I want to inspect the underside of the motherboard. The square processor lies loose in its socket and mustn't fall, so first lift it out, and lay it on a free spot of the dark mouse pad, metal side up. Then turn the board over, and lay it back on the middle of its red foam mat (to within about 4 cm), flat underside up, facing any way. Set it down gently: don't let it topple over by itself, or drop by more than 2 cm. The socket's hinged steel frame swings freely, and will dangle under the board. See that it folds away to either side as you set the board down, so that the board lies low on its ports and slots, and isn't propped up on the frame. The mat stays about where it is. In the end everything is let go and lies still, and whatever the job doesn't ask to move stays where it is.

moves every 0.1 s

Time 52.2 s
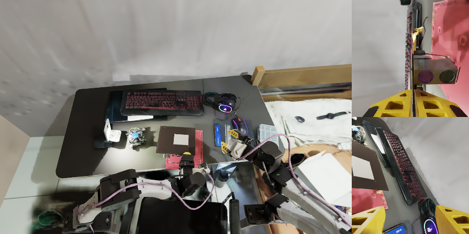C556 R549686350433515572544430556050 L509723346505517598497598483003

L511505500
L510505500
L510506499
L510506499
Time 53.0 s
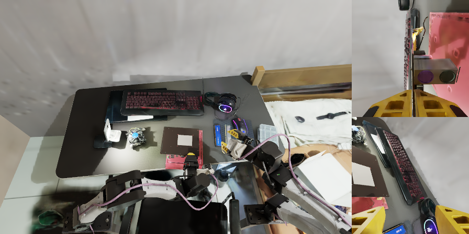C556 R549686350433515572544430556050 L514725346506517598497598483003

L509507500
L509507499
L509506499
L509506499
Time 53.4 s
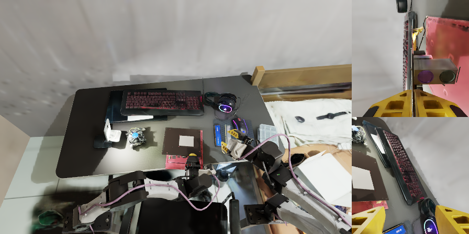C556 R549686350433515572544430556050 L516727346506518598497598483003

L509507500
L508506500
L507507500
L506508500
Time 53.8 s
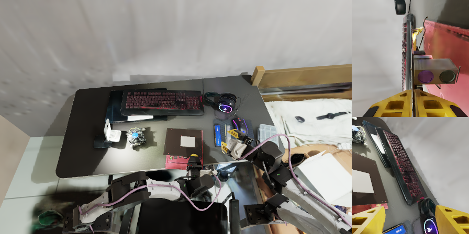C556 R549686350433515572544430556050 L518728346506518598497598483003

L505508500
L505510500
L505510500
L505508500
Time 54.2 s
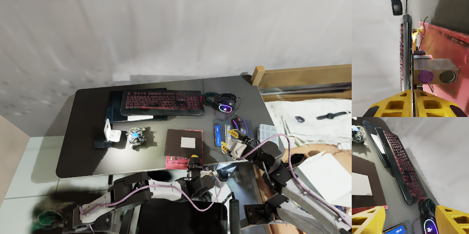C556 R549686350433515572544430556050 L518731345505518598496598482003

L505508500
L505508500
L505508500
L505511500
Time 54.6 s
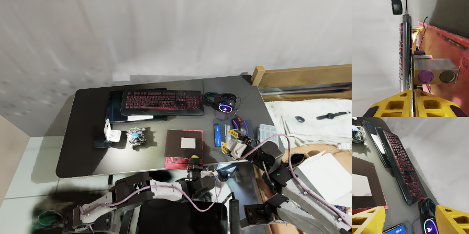C556 R549686350433515572544430556050 L519732345505517598497599483003

L504513500
L504513500
L504515500
L504517500
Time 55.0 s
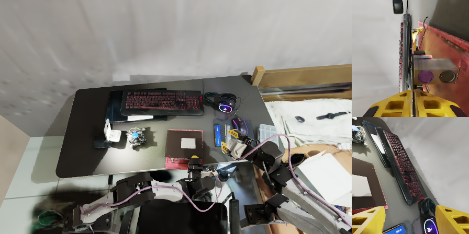C556 R549686350433515572544430556050 L519733345504516599499599484003

L504517500
L503520500498501502498
L503522500498501502498
L503523500498502502498
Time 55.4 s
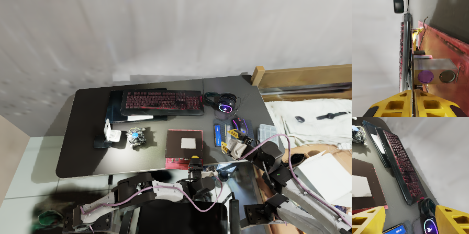C556 R549686350433515572544430556050 L519733346503515599500599485003

L502525500497502503498
L502527499497502503498
L502528499497502503498
L502530499496503503498
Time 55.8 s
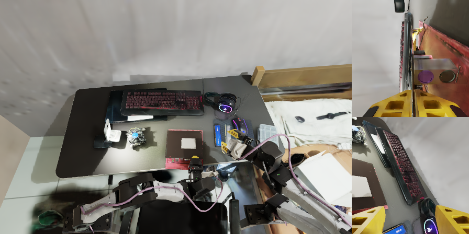C556 R549686350433515572544430556050 L519734346502513599500599487003

L501532499496503503498
L501533500496503503498
L501534500496503503498
L501535499495503503498
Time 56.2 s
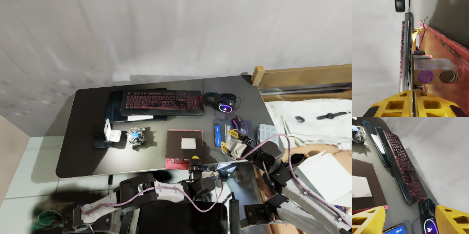C556 R549686350433515572544430556050 L520734346502512599501599488003

L501535499495504503498
L501534499495504503498
L501534499494504503498
L501534498494504503498
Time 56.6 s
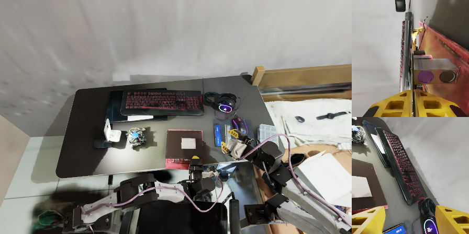C556 R549686350433515572544430556050 L520734346501512599501599488003

L501534498494504503498
L501533498494505503498
L500500500500500500498
L500500500
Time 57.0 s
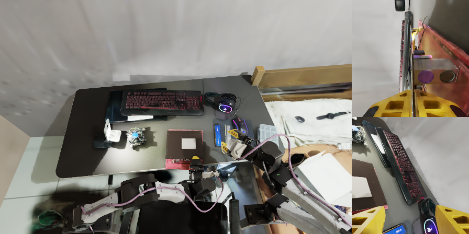C556 R549686350433515572544430556050 L520735346500511599501599489003

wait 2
L501502500499501500514
L501502500499501500510
L501502500500501500507
hold
